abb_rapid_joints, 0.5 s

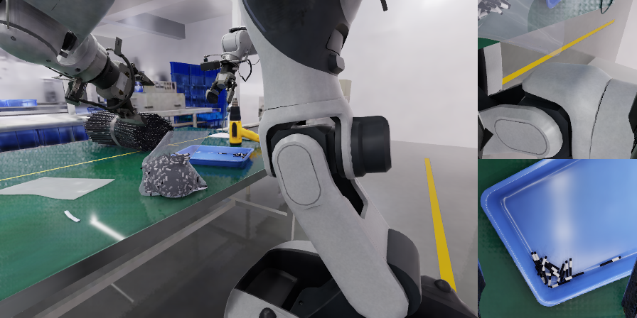R joints 7 -44 -16 -124 -12 -5 54, 293 -37 242, 3 42 -91, 100 -8 -1, 90. L joints 147 -32 -129 -106 -39 -18 -70, 211 339 250, 24 -83 -50, 14 -48 86, 90. Camera -302 691 273, 55 -79 -26, -82 -57 0
T_ROB_R: MoveAbsJ [7.0,-44.2,-15.6,-123.6,-11.8,-5.2,54.1], vmax, fine, tool0;
T_ROB_R: g_MoveTo 90.3;
T_ROB_L: MoveAbsJ [146.5,-32.2,-128.7,-105.6,-38.6,-17.8,-69.5], vmax, fine, tool0;
T_ROB_L: g_MoveTo 90.1;

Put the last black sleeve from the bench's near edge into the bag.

T_ROB_R: MoveAbsJ [7.1,-43.9,-15.6,-123.4,-11.9,-5.7,54.0], vmax, fine, tool0;
T_ROB_R: g_MoveTo 90.5;
T_ROB_L: MoveAbsJ [148.1,-31.2,-129.1,-105.6,-39.4,-18.6,-68.5], vmax, fine, tool0;
T_ROB_L: g_MoveTo 90.3;
